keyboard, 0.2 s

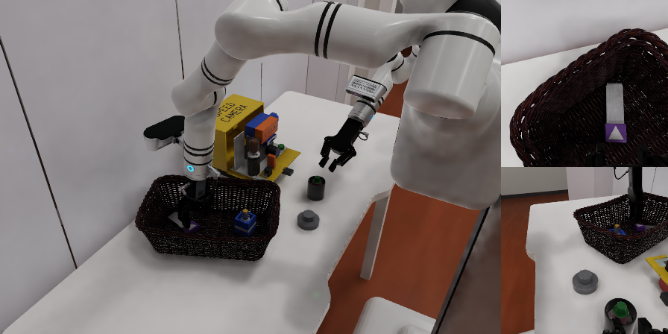R 198 653 924, -57 57 -59, -72 0 69, 23. L -123 665 741, -12 99 12, 70 0 72, 44. Camera 731, 0 58 81, 100 0 0

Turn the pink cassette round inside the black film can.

R> d1 r5 s8 i4 e5 l4 x1
